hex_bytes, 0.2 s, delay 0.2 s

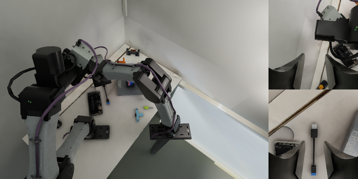R -170 782 458, -17 84 52, 95 0 30, 37. L -224 506 358, 7 51 86, 80 49 -35, 42. Camera 837, 1 88 47, 100 -1 0

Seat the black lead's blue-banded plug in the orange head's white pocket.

7CA7F985A7F27EA7FC8F3800800800800800800864
